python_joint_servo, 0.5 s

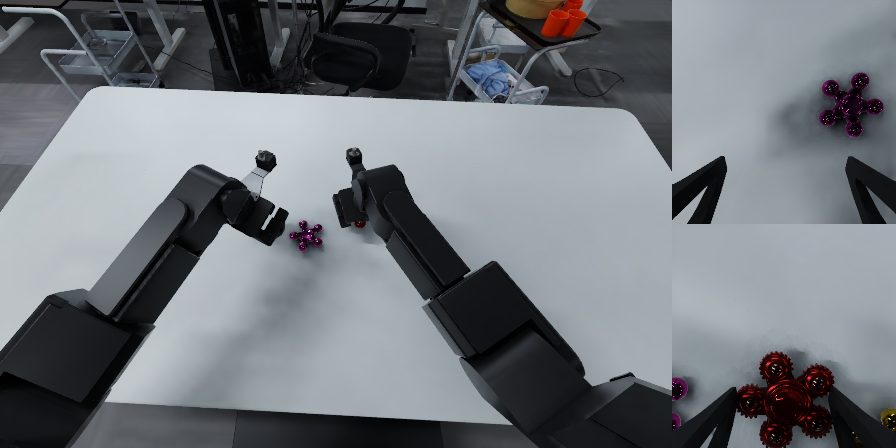R joints -21 1 33 -78 -12 -14 77, 568 -34 30, 30 11 -95, 31 -95 -1, 70. L joints 15 -24 -28 99 28 0 -81, 518 163 76, 29 -16 -94, -49 -87 0, 92. Torso joints 55. Base. Camera 220 22 576, 50 -1 -86, 0 -100 1
right.servo_j([-0.371, 0.023, 0.580, -1.363, -0.207, -0.249, 1.336])
right.gripper.move(0.070)
left.servo_j([0.257, -0.410, -0.483, 1.729, 0.485, 0.003, -1.413])
left.gripper.move(0.092)
torso.move(0.055)
base.move(0.000, 0.000, 0.000)

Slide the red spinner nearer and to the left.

right.servo_j([-0.381, 0.029, 0.580, -1.377, -0.207, -0.249, 1.336])
right.gripper.move(0.064)
